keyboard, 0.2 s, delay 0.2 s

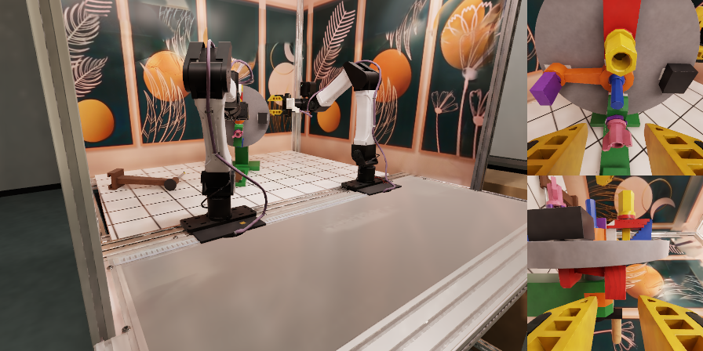R 28 36 1302, -97 1 -24, -1 -100 0, 34. L -107 66 1127, 2 26 97, 100 -2 -1, 47. Camera 328, 0 26 96, 100 0 0

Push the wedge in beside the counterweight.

R> a2 f5 s1 z46
